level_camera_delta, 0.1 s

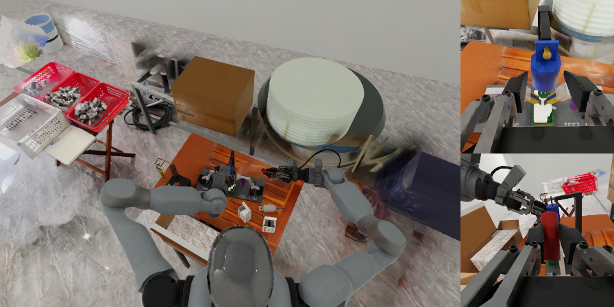R 141 1088 654, -98 10 17, 18 19 96, 21. L -30 1135 694, 19 54 82, 97 -1 -23, 49. Camera 1338, -2 82 57, 100 2 0

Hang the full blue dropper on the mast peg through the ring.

R511502506500500494479 L498497494500500500501
